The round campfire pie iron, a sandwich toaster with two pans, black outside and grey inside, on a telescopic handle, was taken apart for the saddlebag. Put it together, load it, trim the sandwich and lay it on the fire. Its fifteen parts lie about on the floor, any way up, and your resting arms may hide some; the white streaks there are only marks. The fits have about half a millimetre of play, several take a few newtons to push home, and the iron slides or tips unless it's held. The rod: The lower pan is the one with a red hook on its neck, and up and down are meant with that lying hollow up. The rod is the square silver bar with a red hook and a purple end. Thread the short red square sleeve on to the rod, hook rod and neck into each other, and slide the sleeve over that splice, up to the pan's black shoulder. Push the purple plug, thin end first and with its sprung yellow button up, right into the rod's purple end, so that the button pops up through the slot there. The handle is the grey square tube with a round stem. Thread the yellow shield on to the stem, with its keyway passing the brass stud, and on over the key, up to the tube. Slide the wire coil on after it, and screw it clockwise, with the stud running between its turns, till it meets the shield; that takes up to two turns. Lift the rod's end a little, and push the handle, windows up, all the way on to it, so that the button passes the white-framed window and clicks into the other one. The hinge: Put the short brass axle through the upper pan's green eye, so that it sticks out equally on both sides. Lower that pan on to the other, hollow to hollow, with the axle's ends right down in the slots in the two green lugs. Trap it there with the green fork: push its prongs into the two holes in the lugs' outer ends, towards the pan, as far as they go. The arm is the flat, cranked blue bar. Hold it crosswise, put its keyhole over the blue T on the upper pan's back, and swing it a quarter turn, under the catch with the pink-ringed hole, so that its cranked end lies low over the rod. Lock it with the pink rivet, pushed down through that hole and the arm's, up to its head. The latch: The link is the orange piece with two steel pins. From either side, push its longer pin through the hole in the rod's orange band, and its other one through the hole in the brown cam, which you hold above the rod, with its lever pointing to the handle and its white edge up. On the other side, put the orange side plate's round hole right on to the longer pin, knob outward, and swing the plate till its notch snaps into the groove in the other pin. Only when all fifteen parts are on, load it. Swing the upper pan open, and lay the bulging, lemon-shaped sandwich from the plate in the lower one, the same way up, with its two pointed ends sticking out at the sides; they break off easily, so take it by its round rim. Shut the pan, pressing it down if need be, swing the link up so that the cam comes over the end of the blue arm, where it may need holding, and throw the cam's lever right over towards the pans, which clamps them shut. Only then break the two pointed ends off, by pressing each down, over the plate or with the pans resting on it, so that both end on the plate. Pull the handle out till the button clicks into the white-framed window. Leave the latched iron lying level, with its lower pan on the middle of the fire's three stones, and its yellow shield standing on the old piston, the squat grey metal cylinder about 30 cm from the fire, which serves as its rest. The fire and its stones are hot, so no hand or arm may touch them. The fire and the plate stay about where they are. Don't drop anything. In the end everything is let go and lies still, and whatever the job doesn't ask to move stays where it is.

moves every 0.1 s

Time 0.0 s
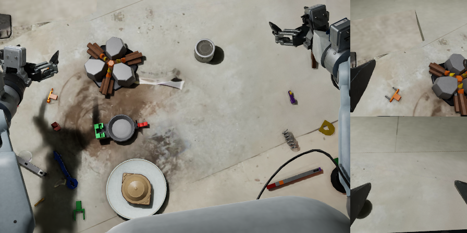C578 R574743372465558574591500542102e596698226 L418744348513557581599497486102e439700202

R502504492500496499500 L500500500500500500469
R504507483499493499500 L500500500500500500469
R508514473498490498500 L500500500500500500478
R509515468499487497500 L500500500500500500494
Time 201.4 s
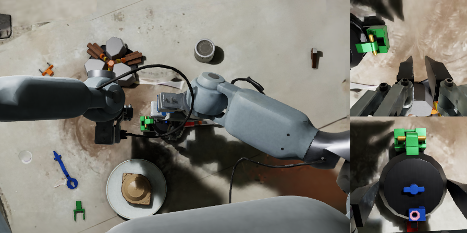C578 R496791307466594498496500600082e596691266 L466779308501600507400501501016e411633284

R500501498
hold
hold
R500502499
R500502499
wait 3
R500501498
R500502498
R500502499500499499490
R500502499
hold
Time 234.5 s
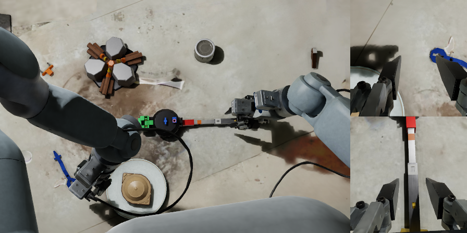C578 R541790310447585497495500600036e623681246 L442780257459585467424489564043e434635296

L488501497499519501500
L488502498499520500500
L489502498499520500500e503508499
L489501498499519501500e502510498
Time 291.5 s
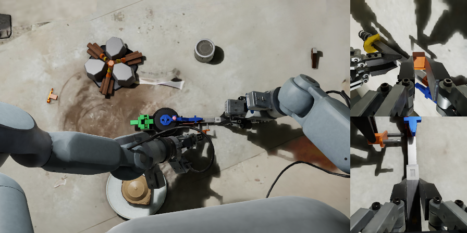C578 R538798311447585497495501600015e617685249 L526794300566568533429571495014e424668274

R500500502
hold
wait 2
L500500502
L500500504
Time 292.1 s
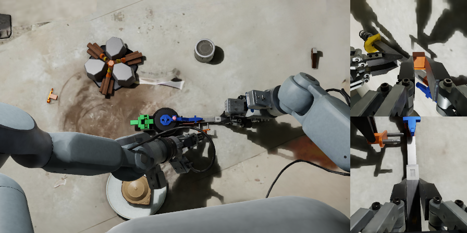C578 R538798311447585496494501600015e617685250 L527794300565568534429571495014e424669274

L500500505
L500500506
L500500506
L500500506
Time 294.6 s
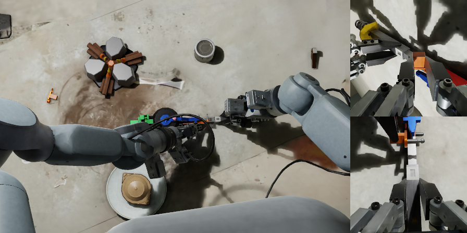C578 R538798311447585496494501600020e617685250 L526794307565568534429571495014e425668276

R500500500500500500512
hold
hold
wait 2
R505491500
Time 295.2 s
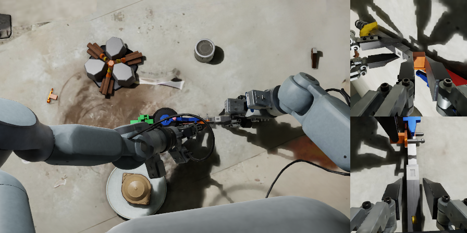C578 R538797311447585496494501600028e617685249 L526794307565568534429571495014e425668276

R510483500
R514479502
R513479502
R507487501
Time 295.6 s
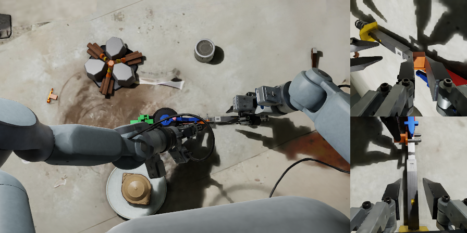C578 R542790312447585496494501600028e622681248 L526794307565568534429571495014e425668276

R502496500
hold
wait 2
R500499502e500500501
R499498506500503501500e501499502
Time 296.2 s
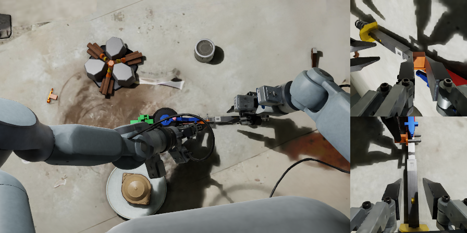C578 R542789312447585496495501600028e623680248 L526794307565568534429571495015e425668276

R497496513500506503500e502497504
R498495518500509503500e504495507
R499495524501512503500e505494508
R501494528501514504500e505493509
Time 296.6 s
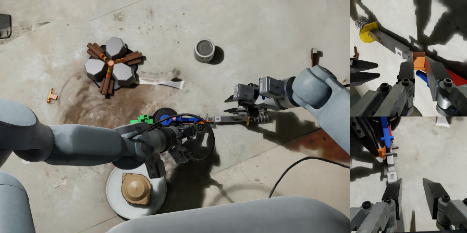C578 R540787319442582504508501600028e624679250 L526794307565568534429571495015e425668276

R505494531500516504500e505492511
R511495536499518503500e506490512
R516496539499520502500e506489513
R524498540499522501500e507488512
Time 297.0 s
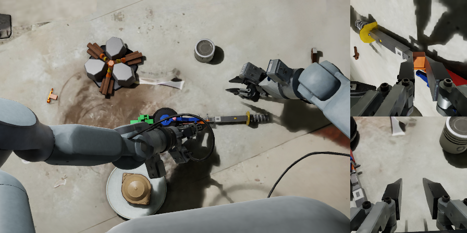C578 R543783336441578522539504592028e627675256 L526794307565568534429571495015e425668276

R532500538498523500500e507487512
R539502537497524499500e507487512
R546504535496525498500e507486512
R552506530496525497500e507486511
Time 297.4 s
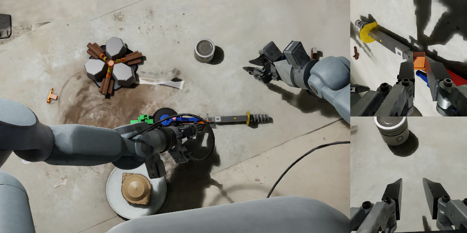C578 R558784352452579538570508571028e629669260 L526794307565568534429571495015e425668276

R557507525495524495500e507486510
R560508519494524494500e507486509
R561506514494523494500e507486509
R560507507494521494500e506486507
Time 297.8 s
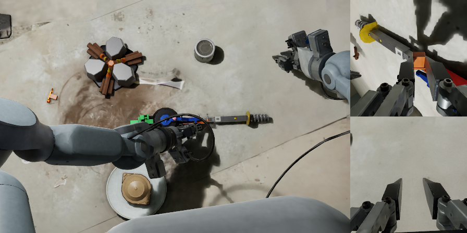C578 R582787360473586544591507541028e632664264 L526794307565568534429571495015e425668276

R558506502494520494500e506488507
R553505498493518495500e505489506
R548504496494516495500e504490505
R542502495495513495500e504491504
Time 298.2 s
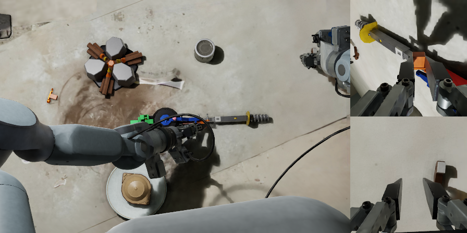C578 R603789360491591541599503515028e634659266 L526794307565568534429571495015e425668276

R533502493495510496500e503493503
R524501495497508497500e502495502
R514500498499504498500e501497501
R506500500e501498501
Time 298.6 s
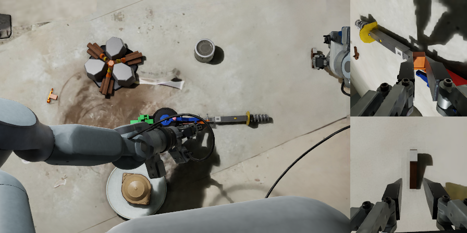C578 R610790358497593538600500506028e634658267 L526794307565568534429571495015e425668276

R503499501
R503499501
R503499501
R501499501
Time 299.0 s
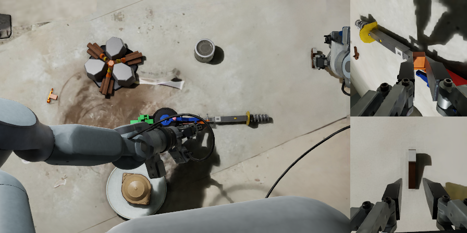C578 R611790358498593538600500506028e634658267 L526794307565568534429571495015e425668276

R501499501
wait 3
R500507501501502500500
R499514501
R499516498500502500500
R501512500
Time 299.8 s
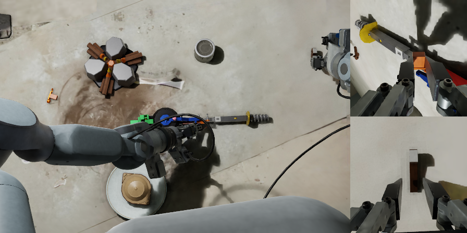C578 R610793359498592539600500504028e633660268 L526794307565568534429571495015e425668276

R502510501
R501509501
R501508502
R501508503
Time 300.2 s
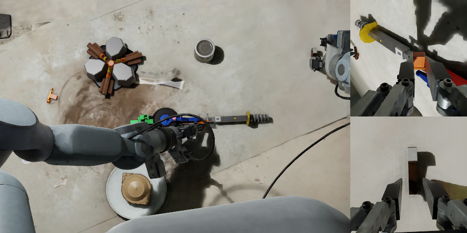C578 R611797359499592539600500503028e630662269 L526794307565568534429571495015e425668276

R501507504
R501505503
R501503501
R500502500
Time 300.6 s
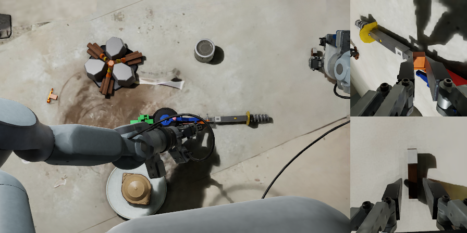C578 R611799360499592539600500503028e629664270 L526794307565568534429571495015e425668276

R500502500500500500473
R499501500500500500473
R499501500500500500483
R500501500500500500491
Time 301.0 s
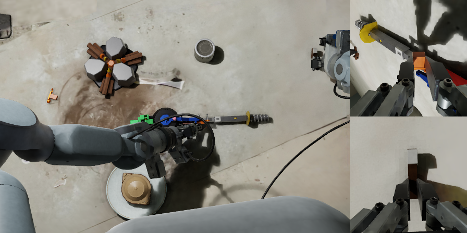C578 R611799360499592539600500503011e629664269 L526794307565568534429571495015e425668276

R500501500500500500491
R500501500500500500491
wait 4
R499490499
R499480499
R499473500
R497470501
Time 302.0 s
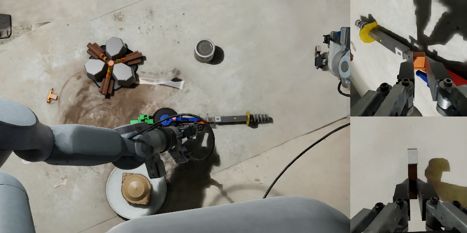C578 R612792359500592539600499502011e633659268 L526794307565568534429571495015e425668276

R493468500500497501491
R491469499500495501491
R482476491500490500491
R474482485499484499491
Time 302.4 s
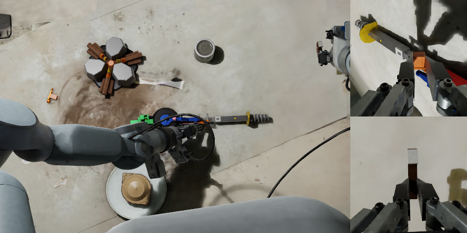C578 R609781358497592539600499510011e638652265 L526794307565568534429571495015e425668276

R468493478498481499491
R469498479498481499491
R471501477498481500491e503488505
R472500479498481499491e502488506
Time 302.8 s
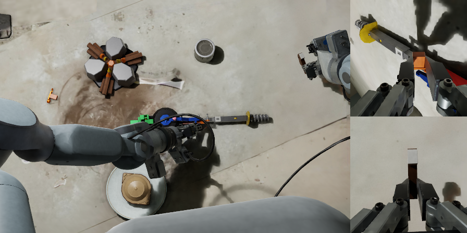C578 R596780348487593534591498540011e640648266 L526794307565568534429571495015e425668276

R474500479498481498491
R470500478498481499491
R472500478498481499491
R472500478498481499491
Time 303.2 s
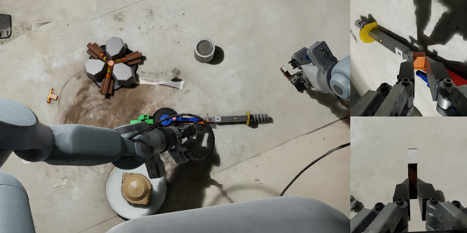C578 R586781340482594528578497562011e640646267 L526794307565568534429571495015e425668276

R473500479498482499491
R471500478498482499491
R471500478498481499491
R471500478498481499491e495496513
